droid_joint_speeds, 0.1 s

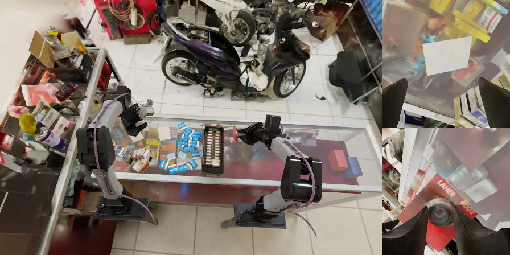R joints -3 93 48 -10 -25 65, 368 -230 83, 55 39 -74, -65 -35 -67, 30. L joints 2 110 85 -58 13 62, 373 318 83, 13 -22 -97, -87 -49 0, 87. Camera -104 10 1003, 47 1 -88, 5 -100 1

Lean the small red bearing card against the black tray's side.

[0.07, 0.16, -0.18, 0.39, -0.03, 0.20, 1.00, 0.00, 0.00, 0.00, 0.00, 0.00, 0.00, 0.00]
